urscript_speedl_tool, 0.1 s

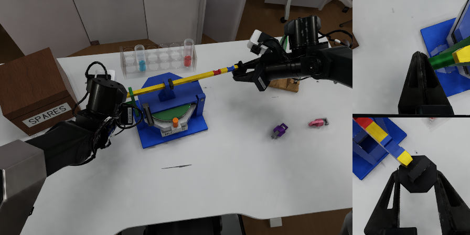R 173 574 426, -68 65 33, 45 2 89, 36. L -153 589 330, 0 71 70, 100 1 -1, 0. Camera 721, 0 89 45, 100 0 0

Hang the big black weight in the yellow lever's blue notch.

speedl(in_tool([0.001, 0.004, 0.002, 0.00, 0.00, 0.00]), a=5) # right
rq_move(255) # right
speedl(in_tool([0.000, 0.000, 0.000, 0.00, 0.00, 0.00]), a=5) # left
rq_move(255) # left
